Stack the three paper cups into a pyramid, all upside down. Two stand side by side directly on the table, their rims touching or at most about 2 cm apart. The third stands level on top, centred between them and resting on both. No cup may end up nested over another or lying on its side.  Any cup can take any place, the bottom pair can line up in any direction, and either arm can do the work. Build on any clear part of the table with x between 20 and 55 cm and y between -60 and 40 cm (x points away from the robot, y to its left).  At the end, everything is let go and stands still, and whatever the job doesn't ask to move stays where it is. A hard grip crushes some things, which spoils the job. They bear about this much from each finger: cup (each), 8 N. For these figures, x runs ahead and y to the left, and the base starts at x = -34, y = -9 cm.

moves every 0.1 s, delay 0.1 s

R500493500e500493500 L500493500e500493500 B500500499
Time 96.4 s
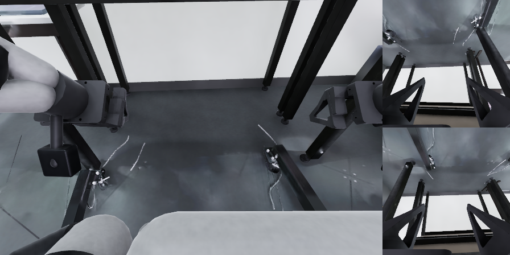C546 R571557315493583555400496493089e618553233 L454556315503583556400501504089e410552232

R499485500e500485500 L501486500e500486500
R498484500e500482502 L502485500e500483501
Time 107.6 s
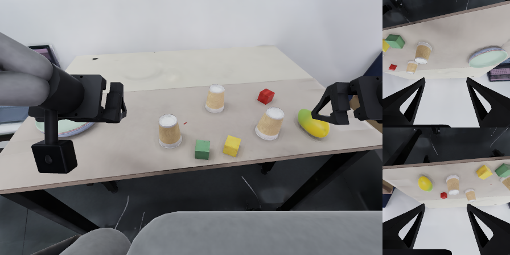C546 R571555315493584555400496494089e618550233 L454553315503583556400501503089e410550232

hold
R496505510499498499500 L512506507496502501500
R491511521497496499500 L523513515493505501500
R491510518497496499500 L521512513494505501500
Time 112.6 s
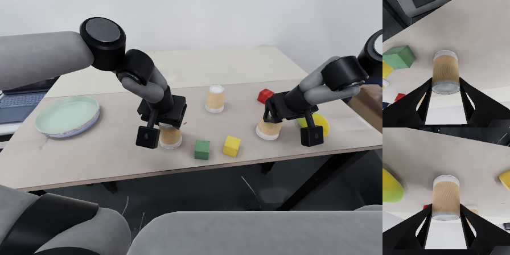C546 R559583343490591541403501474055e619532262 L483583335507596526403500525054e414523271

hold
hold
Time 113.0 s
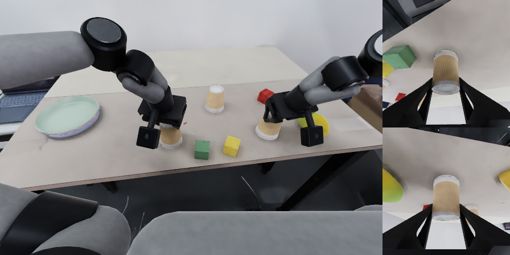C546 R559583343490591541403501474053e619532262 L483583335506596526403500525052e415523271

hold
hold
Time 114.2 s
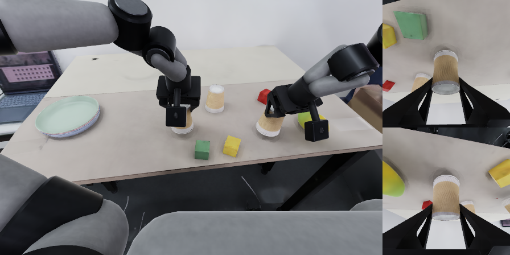C546 R558576342488591540404499473053e619529262 L493575345500597526400500498052e425510281

R503477504 L521496521500488500500
R503485502 L514497510500494501500
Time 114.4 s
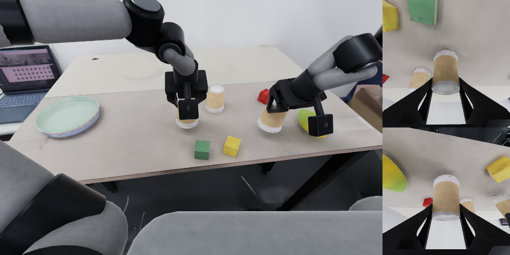C546 R558572342488590541403499474053e619528262 L497575350497597526401500489052e429508284

R503487502 L511497509501495501500
R502487502 L512498510501494500500
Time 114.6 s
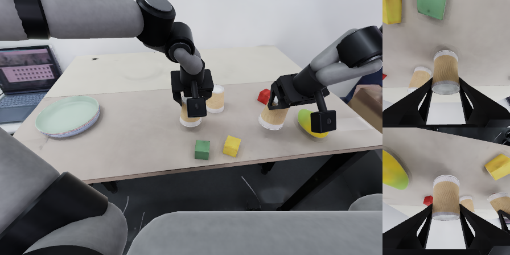C546 R558570342488590541404500473053e619527262 L498576351496596526401499485052e432507286

R502486503 L512498511500494499500
R503489502 L510499508500495499500
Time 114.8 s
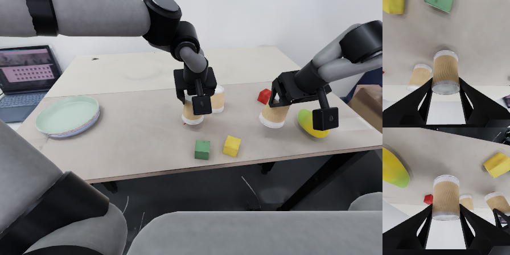C546 R558568342488590541404499474053e619527262 L501576354495596526402500482052e434506288

R503491502 L508499507500496499500
R503492502 L508498505500497499500
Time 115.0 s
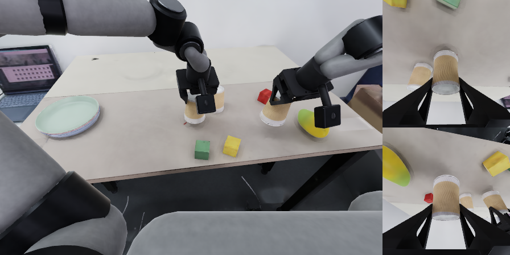C546 R558567342488590542404499474053e619526262 L501577355494596526402500479052e435506289

R503492502 L508497505500497499500
R502493502 L508496504500497499500e504505505
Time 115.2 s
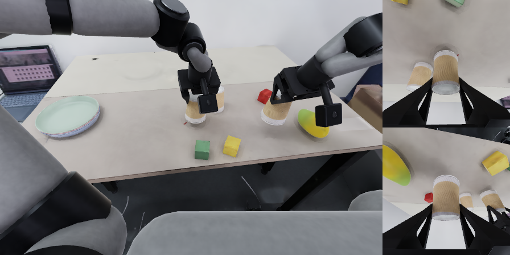C546 R558566342488590542403499474053e619526262 L502577356493596526403500477052e436506290

R502493502 L508496504500497499500e503506505
R503493502 L507498504499497499500
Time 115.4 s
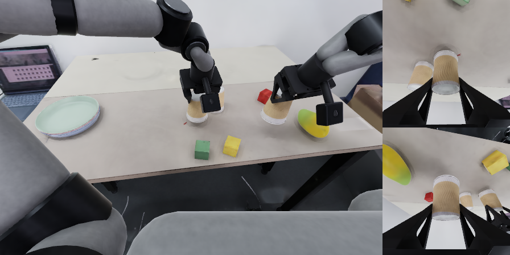C546 R558565342488590542403499474053e619525262 L504577357493596526403500476052e437507291

R503494502 L504498503
R502496502 L503496502
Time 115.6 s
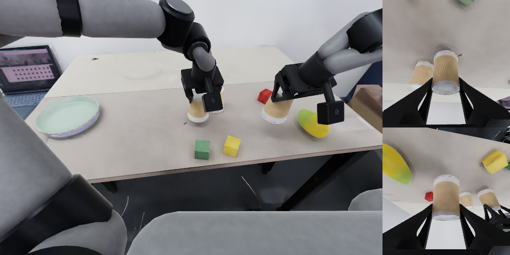C546 R558564342488590542403499474053e619525262 L504577357493596526403500475052e437508291

R502497502 L502496501
R502497502 L502496501
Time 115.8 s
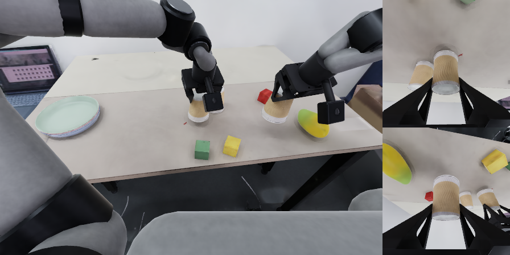C546 R559564342488590542403499474053e618525263 L504577357493596526403500474052e438508291

R501497501 L502496500
L502496500
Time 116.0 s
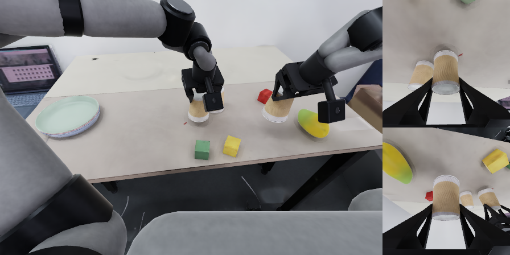C546 R559564343489590542403500474053e618525263 L504577357493596525403500474052e438508291

L502496500
L501498501
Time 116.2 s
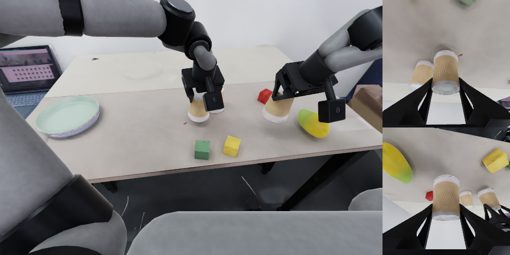C546 R559564343489590542403500474053e618525263 L504577357493597525403500474052e438508291

hold
hold
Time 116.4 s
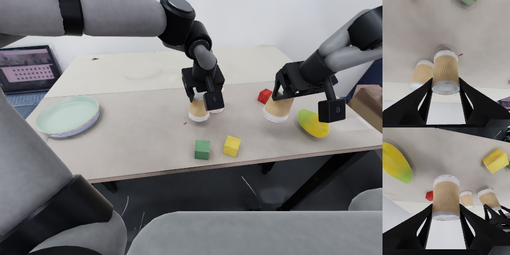C546 R559564343489590542403500474053e618525263 L505576358493597525404500474052e438508292

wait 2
L502504501
L504508502
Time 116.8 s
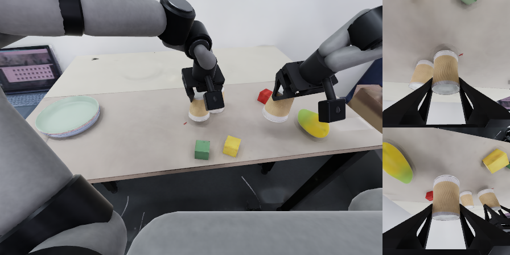C546 R559564343489590542403500474053e618525263 L505577358493597525404500473052e438508292

L505511503
L504512504
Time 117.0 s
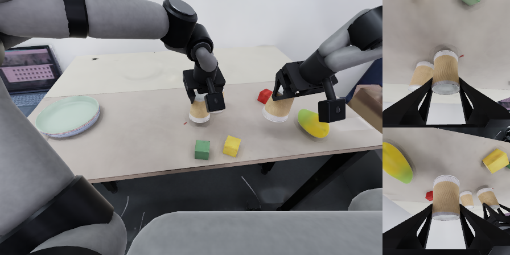C546 R559564343489590542403500474053e618525263 L506579357493597524404499473052e439509293

L503510505
L501509504
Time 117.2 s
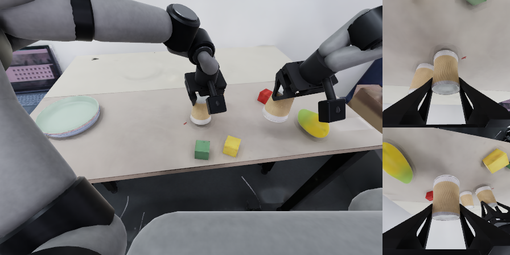C546 R559564343489590542403500474053e618525263 L507581358493597524404500474052e440509294

L500505503501500500514
L500502502501500500508
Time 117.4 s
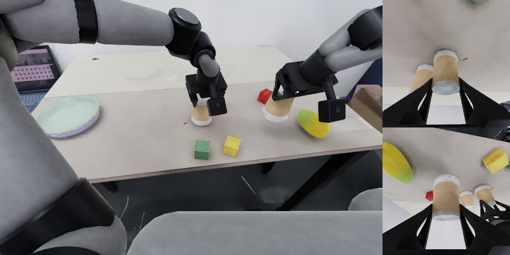C546 R559564343489590542403500474053e618525263 L507582358493597524404500474054e440510294

L499500502
L499500502
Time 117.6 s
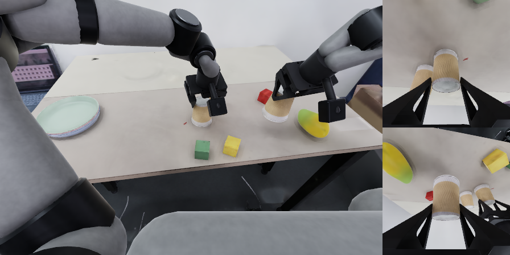C546 R559564343489590542403500474053e618525263 L507582358493597524404500473060e440510294

L499500502
L499500502
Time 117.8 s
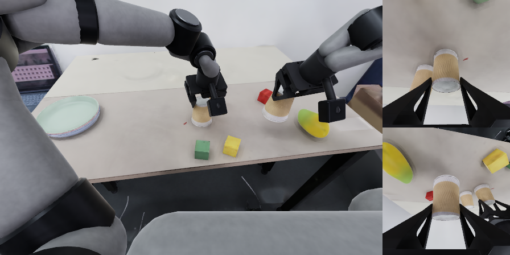C546 R559564343489590542403500474053e618525263 L507582358493597525404500473060e440510294

hold
L499486501
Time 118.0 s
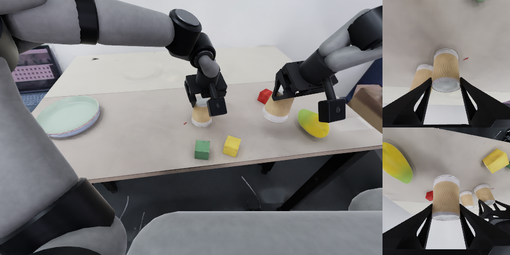C546 R559564343489590542403500474053e618525263 L507582359493597525404500473060e440510294

L500472500
L495463499
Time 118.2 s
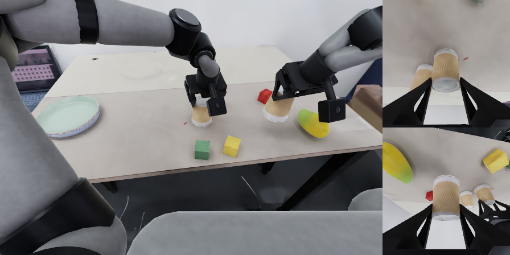C546 R559564343489590542403500474053e618525263 L507580358493597524403499474060e440508293

L489460498
L489464497
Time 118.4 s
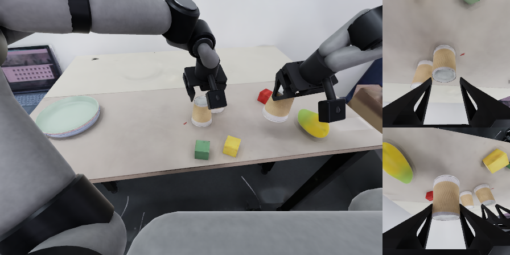C546 R559564343489590542403500474053e618525263 L505573358492597524403499474060e439506291

R493493504 L481476494501500500530
R486487507 L471487489501500500530e473510482
